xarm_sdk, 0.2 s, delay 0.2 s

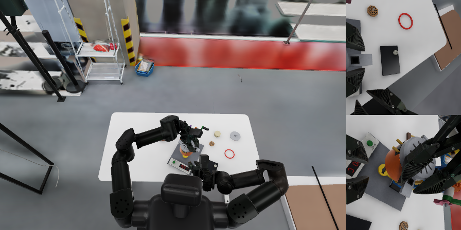R 347 -105 172, 67 20 -71, 12 -98 -16, 24. L 429 -130 210, -23 -50 -83, -89 46 -3, 33. Camera -109 45 1399, 56 -1 -83, 2 -100 2
right.set_servo_cartesian([347.3, -105.3, 171.8, -167.3, -43.2, -1.6])
right.set_gripper_position(215)
left.set_servo_cartesian([429.0, -129.7, 210.4, -177.8, -33.4, -118.7])
left.set_gripper_position(288)

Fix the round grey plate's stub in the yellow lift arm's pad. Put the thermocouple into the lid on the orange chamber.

right.set_servo_cartesian([349.4, -108.2, 170.0, -168.0, -43.5, -1.2])
right.set_gripper_position(566)
left.set_servo_cartesian([429.6, -126.5, 214.0, -177.8, -33.4, -118.7])
left.set_gripper_position(646)
